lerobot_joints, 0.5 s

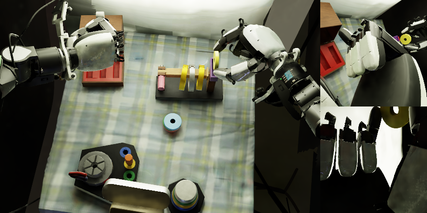R joints -24 -62 87 -23 26 6, 554 -144 154, -3 97 -22, -100 -5 -8, 43, tips 42 106 69, 45 38 74, 27 75 4, 41 71 -10, 53 70 -27. L joints 23 -66 91 81 -43 62, 611 153 147, 75 7 -65, 9 -100 0, 39, tips 18 -104 83, 18 -39 84, 19 -74 17, 37 -73 8, 51 -74 -6. Camera 11 -50 1016, 43 4 -90, 8 -100 0
{"right_j1.pos": -24.4, "right_j2.pos": -62.1, "right_j3.pos": 87.1, "right_j4.pos": -23.4, "right_j5.pos": 25.9, "right_j6.pos": 6.4, "right_grip.pos": 46, "right_thumb_x.pos": 42.0, "right_thumb_y.pos": 106.3, "right_thumb_z.pos": 68.8, "right_index_x.pos": 45.1, "right_index_y.pos": 37.8, "right_index_z.pos": 74.4, "right_middle_x.pos": 26.8, "right_middle_y.pos": 74.7, "right_middle_z.pos": 4.2, "right_ring_x.pos": 41.4, "right_ring_y.pos": 71.2, "right_ring_z.pos": -10.3, "right_little_x.pos": 52.7, "right_little_y.pos": 69.5, "right_little_z.pos": -26.8, "left_j1.pos": 23.3, "left_j2.pos": -65.9, "left_j3.pos": 90.8, "left_j4.pos": 81.3, "left_j5.pos": -42.8, "left_j6.pos": 61.9, "left_grip.pos": 41, "left_thumb_x.pos": 17.8, "left_thumb_y.pos": -104.0, "left_thumb_z.pos": 82.6, "left_index_x.pos": 18.3, "left_index_y.pos": -38.8, "left_index_z.pos": 83.8, "left_middle_x.pos": 19.2, "left_middle_y.pos": -73.6, "left_middle_z.pos": 17.3, "left_ring_x.pos": 36.8, "left_ring_y.pos": -73.4, "left_ring_z.pos": 8.1, "left_little_x.pos": 51.2, "left_little_y.pos": -74.5, "left_little_z.pos": -6.1}

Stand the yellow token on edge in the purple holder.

{"right_j1.pos": -25.9, "right_j2.pos": -63.2, "right_j3.pos": 88.3, "right_j4.pos": -22.0, "right_j5.pos": 27.6, "right_j6.pos": 6.4, "right_grip.pos": 31, "right_thumb_x.pos": 42.0, "right_thumb_y.pos": 106.4, "right_thumb_z.pos": 68.8, "right_index_x.pos": 45.1, "right_index_y.pos": 37.7, "right_index_z.pos": 74.4, "right_middle_x.pos": 26.8, "right_middle_y.pos": 74.7, "right_middle_z.pos": 4.2, "right_ring_x.pos": 41.4, "right_ring_y.pos": 71.2, "right_ring_z.pos": -10.3, "right_little_x.pos": 52.7, "right_little_y.pos": 69.5, "right_little_z.pos": -26.8, "left_j1.pos": 23.3, "left_j2.pos": -65.9, "left_j3.pos": 90.8, "left_j4.pos": 81.3, "left_j5.pos": -42.8, "left_j6.pos": 61.9, "left_grip.pos": 47, "left_thumb_x.pos": 17.9, "left_thumb_y.pos": -103.3, "left_thumb_z.pos": 82.6, "left_index_x.pos": 18.4, "left_index_y.pos": -39.6, "left_index_z.pos": 83.6, "left_middle_x.pos": 19.2, "left_middle_y.pos": -73.6, "left_middle_z.pos": 17.3, "left_ring_x.pos": 36.8, "left_ring_y.pos": -73.4, "left_ring_z.pos": 8.1, "left_little_x.pos": 51.2, "left_little_y.pos": -74.5, "left_little_z.pos": -6.1}
